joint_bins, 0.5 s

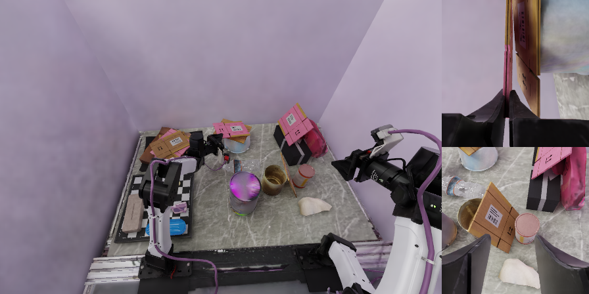R joints -31 46 73 -55 -44 -21, 220 -313 347, 90 26 -34, 28 -96 0, 48. L joints -17 122 71 35 36 98, 539 60 141, 58 -79 -20, -13 15 -98, 5. Camera -82 72 826, 63 -1 -78, -5 -100 -3

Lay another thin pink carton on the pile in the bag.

128 128 128 128 128 128 138 129 86 99 112 70 116 0
